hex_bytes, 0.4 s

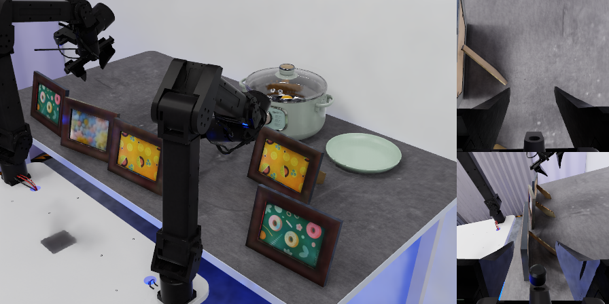R -97 612 1142, -78 32 53, 61 27 74, 61. L -392 615 1512, -9 87 48, 67 -31 68, 65. Camera 772, 0 50 86, 100 -1 0

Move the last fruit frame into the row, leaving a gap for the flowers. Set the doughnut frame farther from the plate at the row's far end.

7C375B8BC82C8657FC4C8B905A0922A82BB6AC543A
